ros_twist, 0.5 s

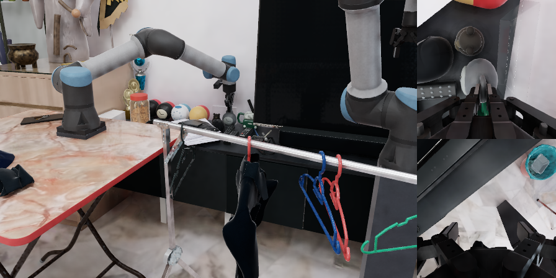R 330 -598 1052, -2 1 -100, -65 -76 0, 85. L 803 211 669, 14 1 -99, 99 3 14, 9. Camera -1228 -404 1229, 89 32 -33, 34 -94 0

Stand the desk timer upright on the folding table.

right_twist: {linear: {x: 0.000, y: 0.000, z: 0.000}, angular: {x: 0.00, y: 0.00, z: 0.00}}
right_gripper: {position: 0.085}
left_twist: {linear: {x: -0.010, y: 0.001, z: 0.058}, angular: {x: 0.00, y: 0.01, z: 0.00}}
left_gripper: {position: 0.000}
